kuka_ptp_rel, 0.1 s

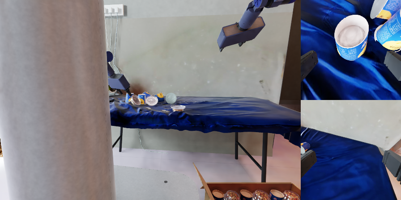R joints -84 67 107 -133 21 27 -9, 437 -428 323, 93 1 -37, 11 -96 26, 82. L joints 18 103 -61 -44 -2 34 -1, 589 147 64, 55 -31 -78, -50 -87 0, 78. Camera -411 -202 217, 97 18 -18, 18 -98 0

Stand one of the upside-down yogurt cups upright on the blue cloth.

L: PTP_REL {A1 -0.65, A2 0.31, A3 0.00, A4 1.67, A5 -0.08, A6 -0.96, A7 -0.06}
L: GRIP(78.1)
